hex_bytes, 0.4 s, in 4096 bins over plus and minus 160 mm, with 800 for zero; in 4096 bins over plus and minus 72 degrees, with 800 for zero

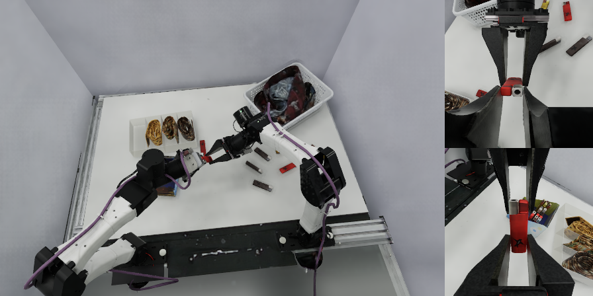R -52 796 401, -76 62 -21, -47 -29 84, 23. L -80 751 370, 81 25 53, 47 27 -84, 23. Camera 987, -1 87 48, 100 2 0

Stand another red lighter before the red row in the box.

8008008008008008008C3800800800800800800DD4
